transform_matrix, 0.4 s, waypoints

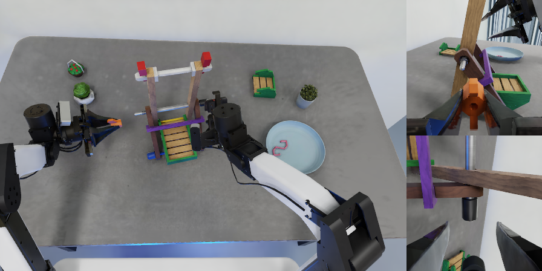R 456 -77 169, 83 23 -50, 49 13 86, 46. L 419 195 130, 28 -96 -5, -96 -29 6, 21. Camera 3 -1 842, 48 -7 -88, -1 -100 8
right matrix: -0.263 0.485 0.834 0.456 0.965 0.129 0.229 -0.077 0.004 0.865 -0.502 0.169; gripper: 0.046
left matrix: 0.070 -0.956 0.285 0.419 -0.035 -0.288 -0.957 0.195 0.997 0.057 -0.054 0.130; gripper: 0.021

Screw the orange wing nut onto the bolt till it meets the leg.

right matrix: -0.260 0.483 0.836 0.459 0.965 0.124 0.229 -0.076 0.007 0.867 -0.499 0.167
left matrix: 0.004 -0.971 0.238 0.437 -0.012 -0.238 -0.971 0.191 1.000 0.001 -0.013 0.135; gripper: 0.000
